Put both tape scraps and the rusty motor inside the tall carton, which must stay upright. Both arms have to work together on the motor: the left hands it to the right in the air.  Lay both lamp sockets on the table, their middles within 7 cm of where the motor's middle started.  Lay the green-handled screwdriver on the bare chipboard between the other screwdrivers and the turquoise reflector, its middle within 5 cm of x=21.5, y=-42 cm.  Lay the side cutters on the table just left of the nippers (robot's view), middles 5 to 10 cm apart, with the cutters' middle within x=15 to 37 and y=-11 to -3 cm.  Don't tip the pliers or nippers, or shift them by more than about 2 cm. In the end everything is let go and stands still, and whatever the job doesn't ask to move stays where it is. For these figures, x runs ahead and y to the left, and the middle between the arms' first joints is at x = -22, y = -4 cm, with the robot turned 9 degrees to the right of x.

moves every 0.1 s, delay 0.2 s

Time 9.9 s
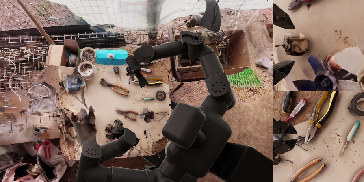C581 R489846332500600501414500449014e572766348 L454850247462592509451488414084e448719211

L500507500500500500460
L501502500500500500460
L501500501500501500466
L500500500500500500479
L500500500500500500479
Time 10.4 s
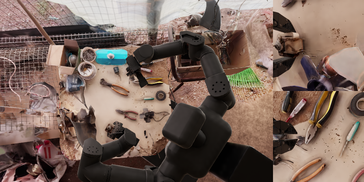C581 R489846332500600501414500449014e572766348 L454855247462592509451488414064e448724212

L500500500500500500479
L501493502
L502486504
L504478511
L504475514
L504478513
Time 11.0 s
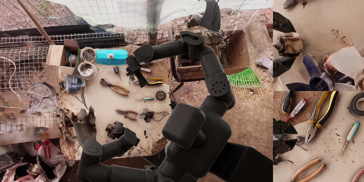C581 R489846332500600501414500449014e572766348 L455852247462592508451487414064e448721212

L502483510
L501490506
L500495504
L499498502
L499499502
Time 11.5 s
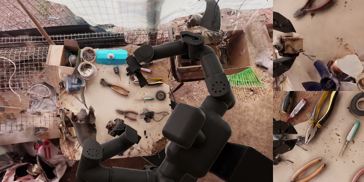C581 R489846332500600501414500449014e572766348 L457845251462592509451488414064e449716212

L499498502
L499499501
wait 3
R500497499498503501540 L501497504504498498490
R500494498496506503540 L501495507507496497490
R499490496494511505540 L501490513512493494490
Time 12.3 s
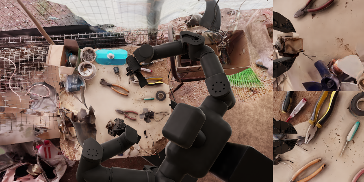C581 R489845332500600500414500450019e572766348 L457844251462592510451489413064e449716210

R499487495492515505524 L503487518516491492490
R499483493490518507513 L502484522520487491490
R499480492488521508505 L504483525522486489490
R500479492488522508500 L505485527523486488490
R499479492488523509500 L505486528524486488490
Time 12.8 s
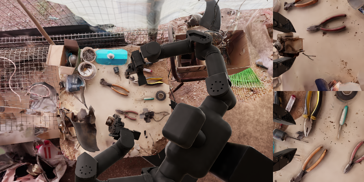C581 R487838330487598487404484475065e582766350 L457838260471591529467519408064e446719194

R499479490487522509500 L505489529524486488490
R500480489487522509500 L506492530523485488490
R499481488488522509500 L506493531523485488490
R500482486488522508500 L505493532524486488490
R499482485487522508500 L505493531524486489490
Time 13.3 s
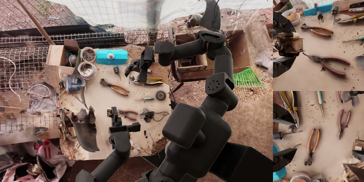C581 R485828326465590476407468518066e596766350 L459832273477579557496558418064e447732178

R498483484487522509500 L505493531523486489490
R498484483487522509500 L506493531523486488490
R498484480487522508500 L505492532524486488490
R497484481487520508500 L507492533525486488490
R496484480487519509500 L507492533525486488490
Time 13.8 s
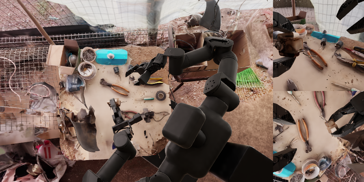C581 R483817319438576479434464566066e606772343 L460828291471551581532585458064e452754174

R497488485489516507500 L507492531523487489490
R498490485491513505500 L506492529522487489490
R498493490494510504500 L505493525519489490490
R498494489495506504500 L504493521516491492490
R499497495497503501500 L503494516512493495490
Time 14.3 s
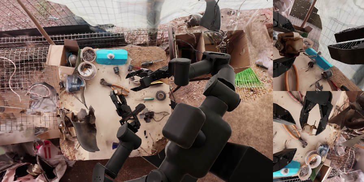C581 R482811313424564489462470588066e608786330 L462825306457523587554584504064e460774180

R500499498 L503494512510495496490
R499498499 L502495507506498498490
R499499498 L501496504
R499499498 L502495503
R499499498 L503494503
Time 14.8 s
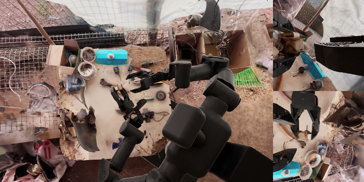C581 R481810312423562490466473590066e607789326 L462824311450514586559578521064e466782184

L502494503
L502494503
L502495502
L501497501
L501498501
hold
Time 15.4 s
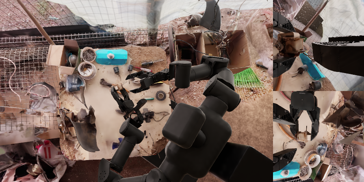C581 R481809311422562490466473590066e607789326 L463823311450513586559578522064e466782184

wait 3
R496504499
R492507499
R485512499
R479516498501500501500
R477518497
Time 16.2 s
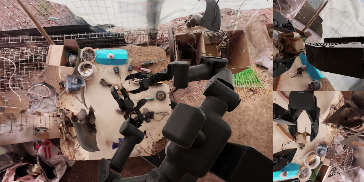C581 R480811310423562489466473590066e606790326 L463823312450513586559578522064e466782184

R478519497
R482514499
R487510499
R490507500
R491507500
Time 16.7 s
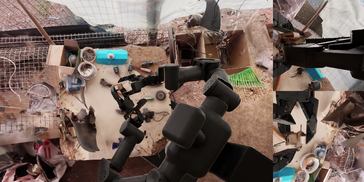C581 R469820309422562489466473590066e598792325 L463823312450513586559578522064e466782184

R495504501500501500460
R499501502500501500460
R500500502500500500464
R500500502500500500478
R500500502500500500478
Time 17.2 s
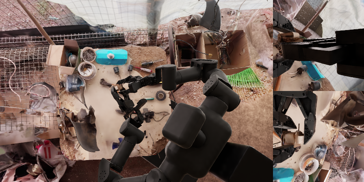C581 R466822309422562489466473590043e596793324 L463823312450513586559578522064e466782184

R500500502501501500479
R500500501
R500500501
hold
hold
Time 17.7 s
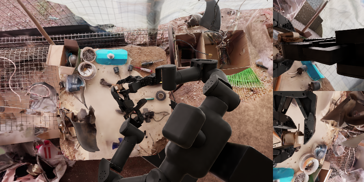C581 R466822309422562490466473590043e596793324 L463823312450512586559578523064e466782184

L500500500500500500523
L500500500500500500523
R500500501500500500480 L500501499500500499519
R499497500500499501481 L499503498499500499508
R499496499500499501481 L499505498
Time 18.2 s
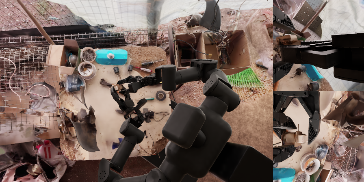C581 R466823309423563490466473590041e596793324 L463822312451512586558578523078e466782185

R499497499 L499504498
R499498499 L499504499
R499498499 L499503499
R499498499
hold
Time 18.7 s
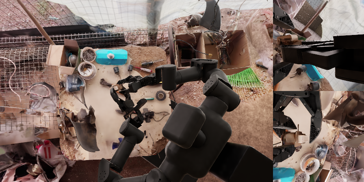C581 R466822309422562490466473590041e596793325 L463822312451512586559577523086e466782184

R502495507 L504499493
R504491515 L509497486
R513485521501499498490 L514496476
R520481521502497496490 L517496470
R530472523505493493490 L514496463501501497500
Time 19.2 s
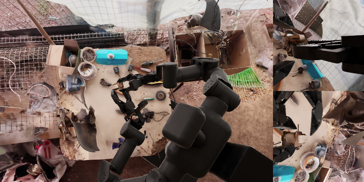C581 R468820312423563488465473590041e597790327 L465822308451513586559578523086e466781181

R539467524507490490490 L510495459502502494500
R541470532509489489490 L505495455501502492500
R541476540509489488490 L504494453501503491500
R541488550509490487490 L504494452502503491500
R539495556509490488490 L503495451502502491500
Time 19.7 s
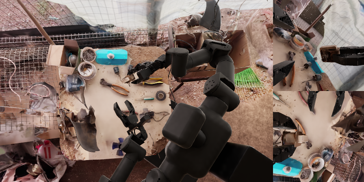C581 R484808320435574481447474581041e603775342 L469820290453514587565573523086e465774165

R542501556508490487490 L504496451501503491500
R544503554507490486490 L504495451501503491500
R548504547508490486490 L503495450501502491500
R550503540508491486490 L503496451501502491500
R555503529507490485490 L502497450501503491500
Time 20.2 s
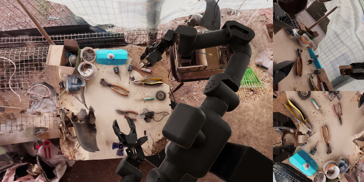C581 R505804343459589479424479562041e617747351 L471816265461518590577560521086e469754143

R557503522507490486490 L502497450501503491500
R563503514507490486490 L501497450501502492500
R567503508507490485490 L502497450501502492500
R569502503507490484490 L502498450500502491500
R568501501508490485490 L502497450500502491500
